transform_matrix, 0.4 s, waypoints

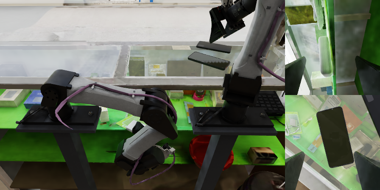R 335 -281 365, 52 46 -72, 64 -77 -3, 87. L 156 30 4, 98 -18 -12, -12 3 -99, 87. Camera -415 -5 661, 78 3 -62, 3 -100 -1
right matrix: 0.561 0.640 0.524 0.335 0.445 -0.768 0.461 -0.281 0.698 -0.026 -0.716 0.365; gripper: 0.087
left matrix: -0.184 -0.117 0.976 0.156 -0.983 0.029 -0.181 0.030 -0.007 -0.993 -0.120 0.004; gripper: 0.087

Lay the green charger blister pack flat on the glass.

right matrix: 0.561 0.641 0.523 0.335 0.446 -0.767 0.461 -0.280 0.697 -0.025 -0.716 0.365
left matrix: -0.208 -0.117 0.971 0.153 -0.978 0.039 -0.205 0.018 -0.014 -0.992 -0.123 0.012
